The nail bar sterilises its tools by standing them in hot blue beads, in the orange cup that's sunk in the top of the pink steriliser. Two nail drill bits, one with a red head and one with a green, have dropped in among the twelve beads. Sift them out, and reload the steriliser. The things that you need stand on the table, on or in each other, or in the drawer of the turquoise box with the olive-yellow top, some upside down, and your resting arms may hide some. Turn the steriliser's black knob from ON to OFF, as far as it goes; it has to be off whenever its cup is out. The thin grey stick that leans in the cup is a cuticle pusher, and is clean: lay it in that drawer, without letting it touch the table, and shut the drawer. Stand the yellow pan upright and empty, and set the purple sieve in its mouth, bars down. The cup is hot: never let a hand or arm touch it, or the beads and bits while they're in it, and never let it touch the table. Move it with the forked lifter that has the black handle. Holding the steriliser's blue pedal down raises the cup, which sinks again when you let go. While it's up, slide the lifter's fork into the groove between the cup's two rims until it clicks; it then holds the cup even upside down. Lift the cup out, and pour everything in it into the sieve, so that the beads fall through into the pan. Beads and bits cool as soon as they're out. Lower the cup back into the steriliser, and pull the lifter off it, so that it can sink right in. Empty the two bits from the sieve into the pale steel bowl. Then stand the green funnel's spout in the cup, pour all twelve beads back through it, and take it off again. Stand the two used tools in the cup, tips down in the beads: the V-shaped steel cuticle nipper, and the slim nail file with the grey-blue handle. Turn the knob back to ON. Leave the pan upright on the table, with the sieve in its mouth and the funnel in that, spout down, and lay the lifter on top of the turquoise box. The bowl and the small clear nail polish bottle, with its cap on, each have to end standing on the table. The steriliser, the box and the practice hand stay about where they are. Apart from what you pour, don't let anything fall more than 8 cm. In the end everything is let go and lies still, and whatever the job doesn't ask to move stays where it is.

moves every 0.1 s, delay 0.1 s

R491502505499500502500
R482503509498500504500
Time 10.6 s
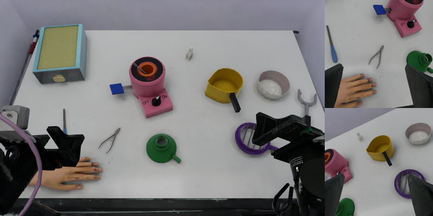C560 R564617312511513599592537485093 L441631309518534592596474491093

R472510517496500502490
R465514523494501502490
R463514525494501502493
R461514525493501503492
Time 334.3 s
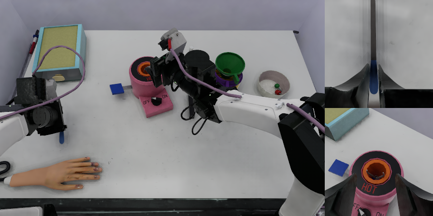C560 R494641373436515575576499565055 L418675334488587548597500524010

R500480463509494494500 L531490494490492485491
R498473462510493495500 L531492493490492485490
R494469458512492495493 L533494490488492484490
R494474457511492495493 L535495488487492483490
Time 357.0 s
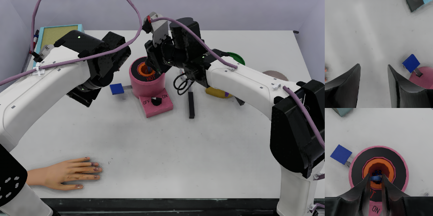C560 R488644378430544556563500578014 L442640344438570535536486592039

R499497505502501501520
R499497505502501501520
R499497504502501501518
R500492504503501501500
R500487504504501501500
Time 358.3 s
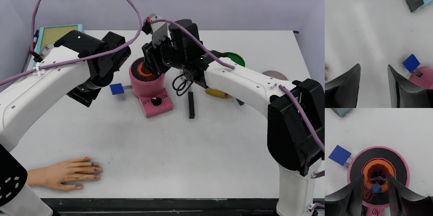C560 R487645379430544556563501578032 L442640344438570535536486592039

R514478488
R521474481
R529475476499501498500
R536479476497502497500
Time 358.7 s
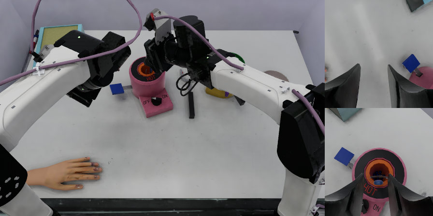C560 R490637376429540558563500578032 L442640344438570535536486592039

R533493481496502496500
R536507480494503495500
R539519478492504494500
R544525474490505493500
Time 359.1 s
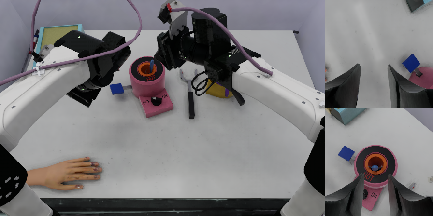C560 R499628371430538561565498576032 L442640344438570535536486592039

R547519473491506494500 L504501501
R547514474493506495500 L509502503500502500500
R547514473493507495500 L513503504500503500500
R534516480493505495500 L511505503499503501500
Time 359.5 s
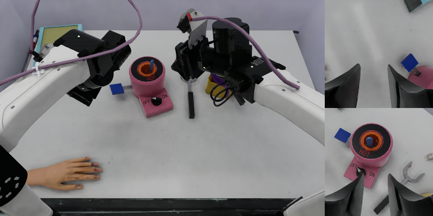C560 R511629363435542563569500572032 L443639345438570536537485592039

R534519481492506494500 L520508505498505501500
R536521479492506494500 L529512508497506502500
R544525474490507494500 L539515511497508502500
R536521479492506495500 L530517507496506503500
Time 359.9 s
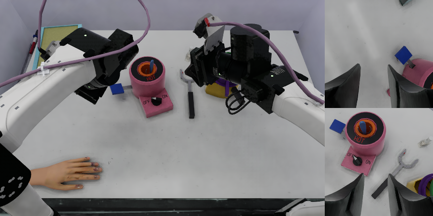C560 R521629358439544566573499568032 L450638347441570541541483589039

R535517480492507495500 L529518506495506503500
R536520478491507495500 L531515508496506503500
R544525474489509494500 L541515511497507503500
R536524479490507495500 L532517506496506503500
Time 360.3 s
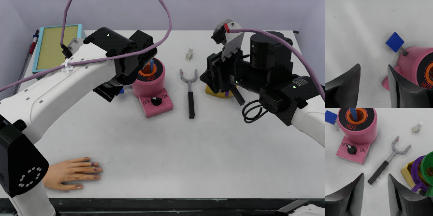C560 R531628353444546570578499563032 L460639350444570545548483586039

R533520480491507496500 L531519505496505503500
R532520480492507496500 L530518507497504503500
R538522477491509496500 L538518512498505502500
R533519480492508496500 L532520509497504502500
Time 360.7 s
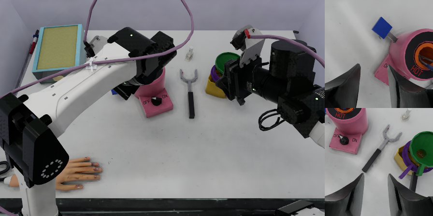C560 R541628348451547573583500556032 L471641353447570549554483583039

R534518479492508496500 L532526506496505503500
R536521477490509496500 L530530506496504504500
R542525474488512496500 L535533508497504503500
R532524479489509497500 L526531504496503504500
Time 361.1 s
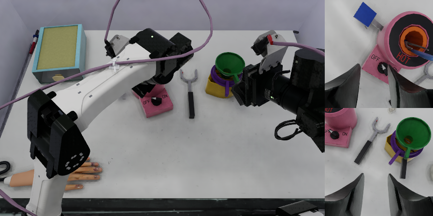C560 R551626343458547578588499548032 L482645357451570552558482580039

R531524478489509497500 L520529501496503504500
R533526476488511497500 L514524501497501503500
R541527472487514497500 L515522503498501502500
R531524477488510498500 L511522502497501503500
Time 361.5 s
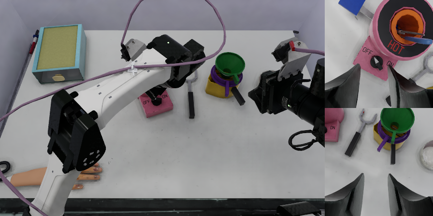C560 R561626337468548582593499538032 L489650359452570553561483578039

R529523479488510499500 L507521498497501503500
R526525481487510499500 L502518497497500503500
R528524480488511499500 L500515498497500503500
R525522481489510499500 L500515498497500503500
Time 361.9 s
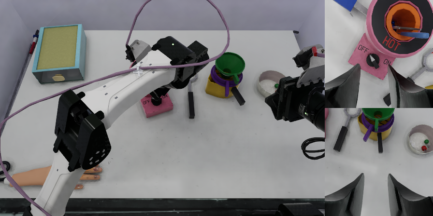C560 R571626333478550584597499526032 L491651359452570553561483577039

R521521483490508500500 L500515498497500503500
R514523487489505500500 L500514498497500503500
R512524489489504500500 L500512498498500502500
R509523490489504500500 L500507498
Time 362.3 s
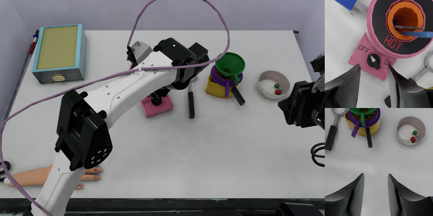C560 R577625329485549586598498518032 L491653359451570553562485577039

R509522490490504500500 L500503498
R509521490490504501500
R510520490490504501500
R511520490491505501500
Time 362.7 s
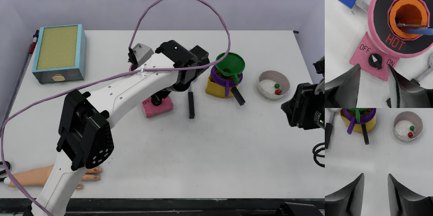C560 R580626328489551585599499514032 L491655359451570552562487577039

R507520492491503501500
R504519493491502501500
R502520494491501501500
R502520495491501501500
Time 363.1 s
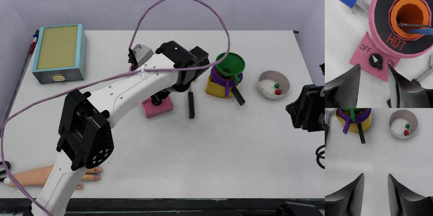C560 R581625326491550586599498511032 L491656359450570552562487577039

R502520496491501501500
R502520496491501501500 L500498500
R501519496492500501500 L500498500
R501515497493500501500
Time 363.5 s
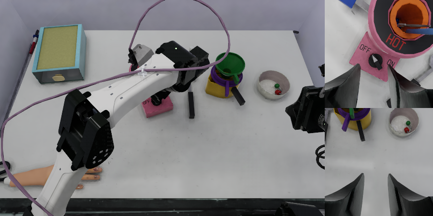C560 R582627326492553584599499510032 L491656359450570552562486577039

R500508498496500500500
hold
R499498501
R499497501
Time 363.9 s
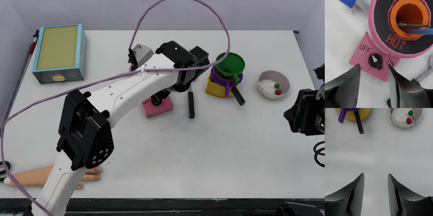C560 R582631325492558581600500509032 L491656359450570552562486577039

R500496501
R500497501
R500497501
R500497501
R500497501
R500497501
R500497501
R500497501
R500497501
R500497501
R500497501
R500497501
R500497501
R500497501
R500497501 L501507501
R500497501 L503515501
R500498501 L504524502
L504529503
L505528504
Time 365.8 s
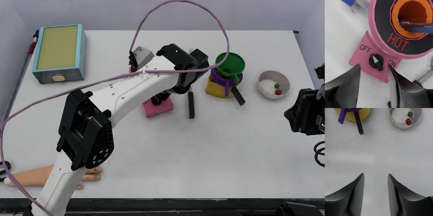C560 R582630325492558581600500510032 L491658359450570551562487577039

L506522504
L505521504
L504521503
L503524502
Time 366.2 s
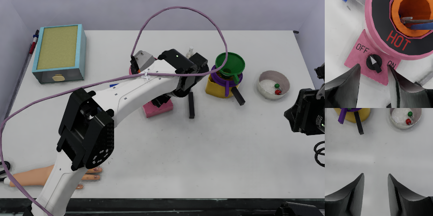C560 R582630325492558581600500510032 L492662360451570552562485577039

L502524501
L502523501
L501525501
L501525501
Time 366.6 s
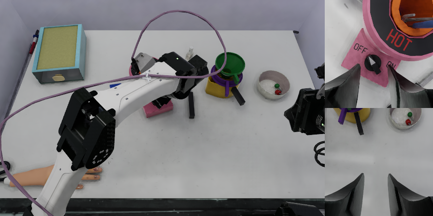C560 R582630325492557581600500510032 L493664360452570553562484577039

L501524501498501502500
L500523500497501503500
L500521499497501503500
L499520499497501503500
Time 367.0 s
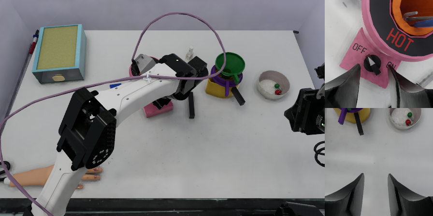C560 R582630325492557582600500510032 L493666360452570553561483577039

L499520499497500503500
L499520499497501503500
L499518499497500503500
L499512499498500502500
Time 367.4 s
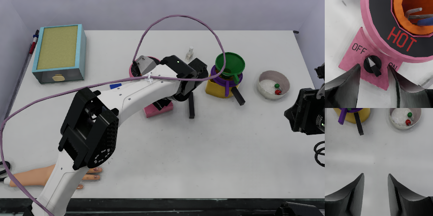C560 R582630325492557582600500510032 L493669360451570552562485577039

L500504500
hold
L501497500
L501497500
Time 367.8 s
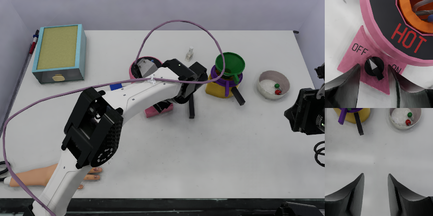C560 R582630325492557582600500510032 L493671360450570552562487577039

L500497500
L500497500
L500497500
L500497500
L500497500
L500497500
L500497500
L500497500
L500497500
L500497500
L500497500
L500497500
L500498500
L500498500
L500498500500500500470
L500498500500500500470
L500498500500500500478
L497498500
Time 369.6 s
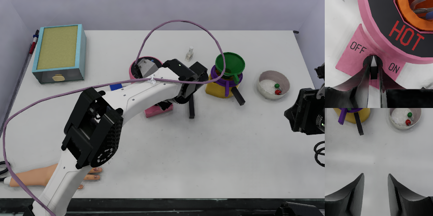C560 R582630325492557582600500510032 L494671360451570552562486577012

L498498500
L498498500
L498498500
L498498500
L500497503502503502500
L503495507504507504500
L503495508505511507500
L504494510507514509500
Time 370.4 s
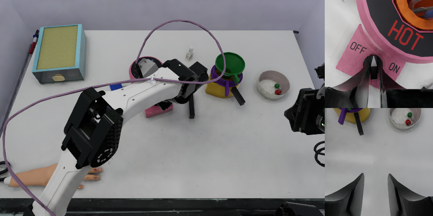C560 R582630325492557582600500510032 L494671360451570553564487576012

L505495510509517510500
L506495511509519511500
L507495511509520510500
L508495511508521509500
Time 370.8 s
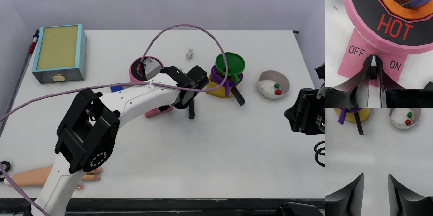C560 R582630325492557582600500510032 L494671360455565561576491565011

L508496511507521508500
L508496510506522507500
L509496510505522506500
L509497509505523505500
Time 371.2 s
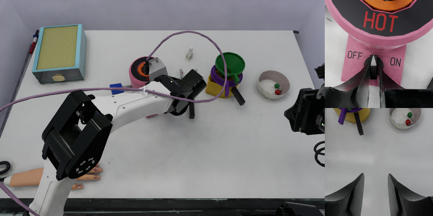C560 R582630325492557582600500510032 L494671361462561570586496550011

L509497509504523503500
L510497508504524502500
L511497507503524500500
L512497506503525499500
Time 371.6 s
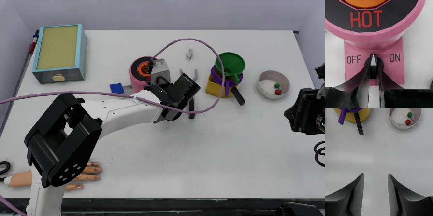C560 R582630325492557582600500510032 L495671361476558578596501529010

L512498506502526499500
L512498505503526499500
L512498504503526499500
L512498504503526499500
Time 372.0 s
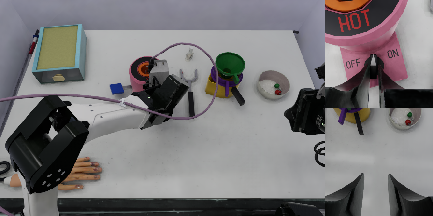C560 R582630325492557582600500510032 L495671361492558581600502509010

L512499503503526499500
L512499502502527499500
L512499501502527498500
L512500501502527498500
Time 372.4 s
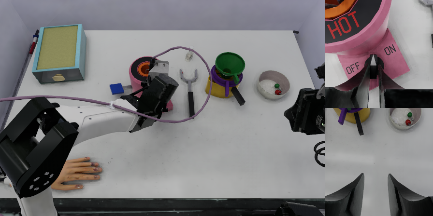C560 R582630325492557582600500510032 L495671361508559580599502488010

L512500500503527498500
L512500499503528497500
L511500499503528497500
L511501498502528498500
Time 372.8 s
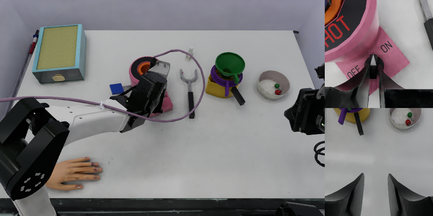C560 R582630325492557582600500510032 L495671361525559577595502468010

L511501497502527498500
L511502496502527497500
L509501497502526497500
L508502498502525497500
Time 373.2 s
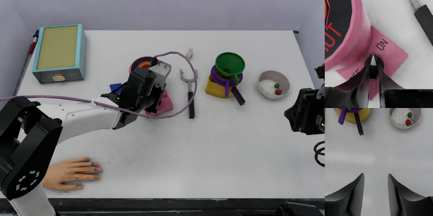C560 R582630325492557582600500510032 L496671361540560569586502449010

L507501499502520496500
L505501501503516496500
L505501501503511496500
L505501501503508497500
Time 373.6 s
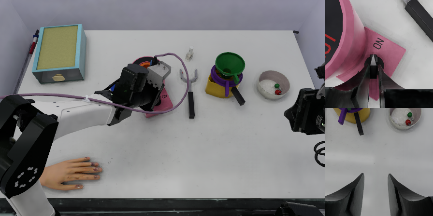C560 R582630325492557582600500510032 L496671360550560562577501436010

L505501501503506497500
L505501501503505497500
L505501501502505497500
L505501501503505497500
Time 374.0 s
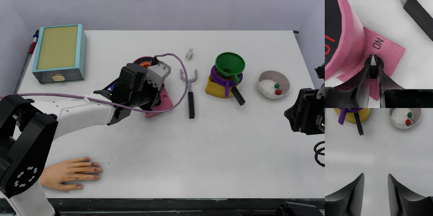C560 R582630325492557582600500510032 L496671360551560561576501435010

L505501501502505497500
L505501501502504497500
L505501502502502498500
L505501502
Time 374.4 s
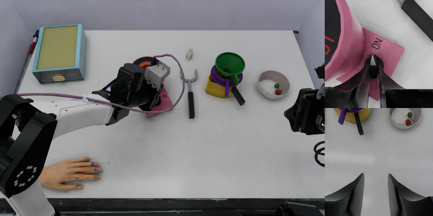C560 R582630325492557582600500510032 L496671360554559560574501433011

L505501502
L505501502
L505499502501501499510
L504496502501501499510
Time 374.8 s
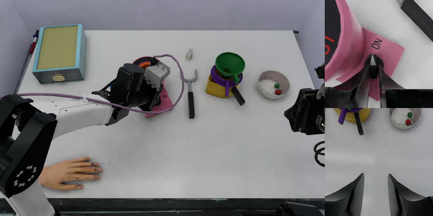C560 R582630325492557582600500510032 L496671360555559560574501432012

L504490501501500499510
L503485502
L499473502499496500500
L498460501497493500500
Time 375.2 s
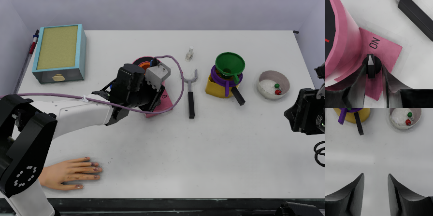C560 R582630325492557582600500510032 L496671359556560558572500431021

L504459504494486500500
L510465507492479500500
L516485505488473502507
L520502500485470504507
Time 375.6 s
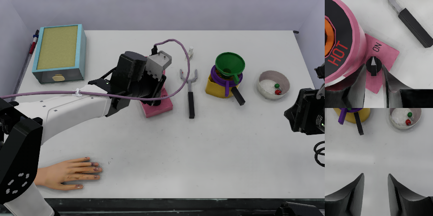C560 R582630325492557582600500510032 L497660361551561560577498437022

L521515500485468505509
L519521501486467506500
L516519503490466506507
L517513505494465506500
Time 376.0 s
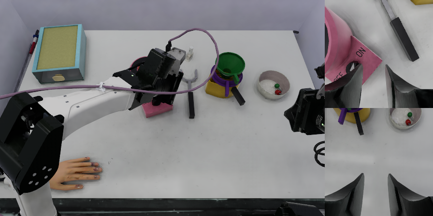C560 R582630325492557582600500510032 L507662360536571561589494454032

L520510506498467505506
L521508505500470505500
L512507504501475504500
L508506504502478504505
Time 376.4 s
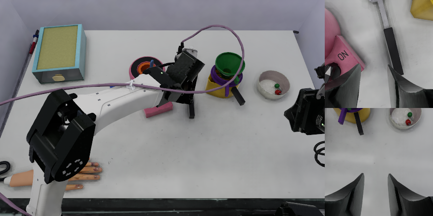C560 R582630325492557582600500510032 L517665361520574564597496475038

L505504505504479504505
L509502506505481504500
L508503505505483504500
L505503502504486504500
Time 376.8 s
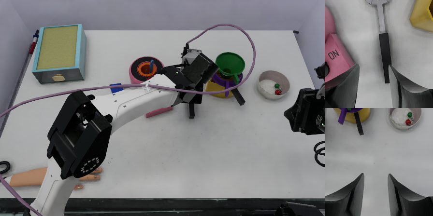C560 R582630325492557582600500510032 L521667361510574566599497488042

L502502502504488503500
L502501504505489503500
L504500505505490502500
L507500505506490502500
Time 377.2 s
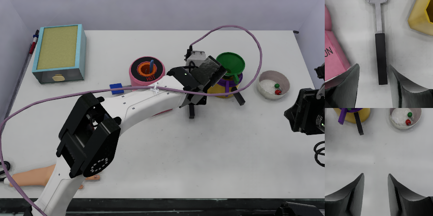C560 R582630325492557582600500510032 L523668361505574567600499493042

L506501503505491502500
L502500503505492502500
L499500503504493502500
L497499504504493502500
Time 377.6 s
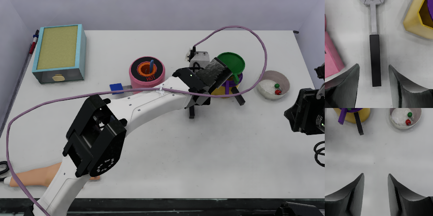C560 R582630325492557582600500510032 L525668361504573568600498496042

L497499504504493502500
L498499504504493502500
L498499504504495502500
L498500502503496502500
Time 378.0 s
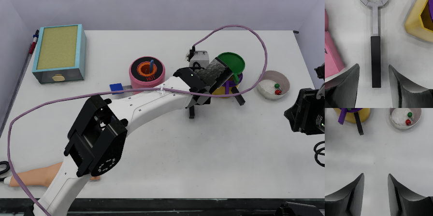C560 R582630325492557582600500510032 L525668362502572569600499499042

L498499501502498502500
L498499501
hold
hold
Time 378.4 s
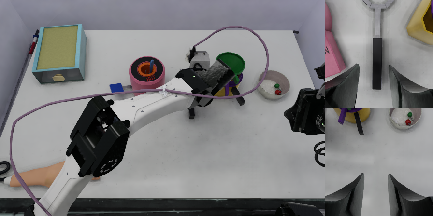C560 R582630325492557582600500510032 L524668362498571571600501502042

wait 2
L502510502
L504518504500502500500
L504522505
L503525504
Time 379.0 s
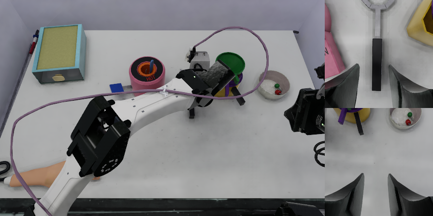C560 R582630325492557582600500510032 L525669363498570571600500502042

L501524502
L500522501
L500520501
L499519501
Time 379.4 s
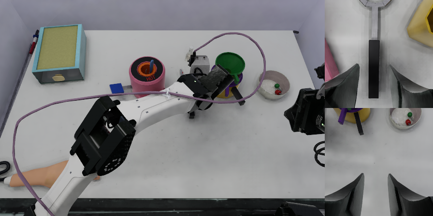C560 R582630325492557582600500510032 L526674363499570571600500502042

L499518500
L499518500
L499518499
L498517499
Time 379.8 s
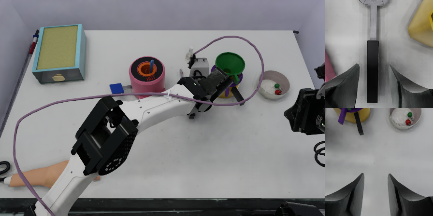C560 R582630325492557582600500510032 L526676364499570572600500502042

L498515499
L498512499
L498510499
L498509499
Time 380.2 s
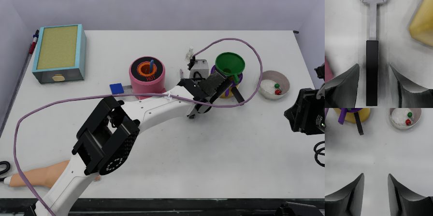C560 R582630325492557582600500510032 L526678364499570572600500502042

L497509499
L498508499
L499505499
L501502499
